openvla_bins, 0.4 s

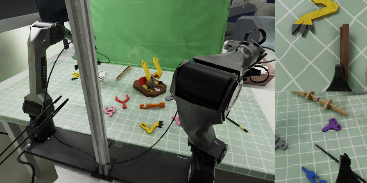R 351 -59 662, 29 19 94, 93 20 -32, 34. L -301 -117 1057, -27 47 84, 87 -26 43, 32. Camera 531, 0 -84 -54

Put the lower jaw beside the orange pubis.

128 128 128 128 128 128 84 124 123 132 125 130 125 81
